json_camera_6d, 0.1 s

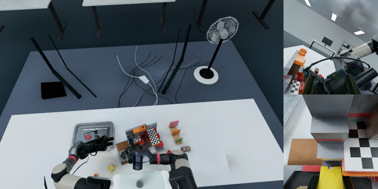R -78 424 1336, -21 -1 98, 94 -28 20, 32. L -213 328 1178, 95 -29 -13, 1 41 -91, 42. Camera 1426, -2 -57 -82
{"right": {"position": [-0.078, 0.424, 1.336], "rotation": [-0.268, -0.961, -0.069, 0.940, -0.276, 0.201], "gripper": 0.032}, "left": {"position": [-0.213, 0.328, 1.178], "rotation": [-0.319, -0.862, -0.393, 0.006, 0.413, -0.911], "gripper": 0.042}}

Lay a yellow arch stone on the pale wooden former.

{"right": {"position": [-0.078, 0.425, 1.339], "rotation": [-0.267, -0.961, -0.068, 0.940, -0.275, 0.202], "gripper": 0.000}, "left": {"position": [-0.213, 0.328, 1.178], "rotation": [-0.320, -0.862, -0.393, 0.006, 0.413, -0.911], "gripper": 0.042}}
